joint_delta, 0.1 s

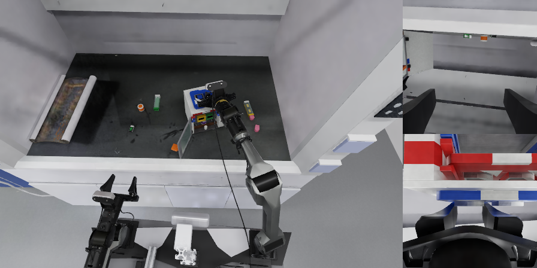R joints 26 118 -114 -8 29 10, 560 -52 200, 84 30 -45, -34 94 0, 37. L joints -4 0 3 -1 8 -3, 187 283 90, 99 -8 -7, 7 100 -7, 86. Camera -86 -37 940, 51 2 -86, 6 -100 1

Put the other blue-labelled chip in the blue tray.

R503468559492477510463
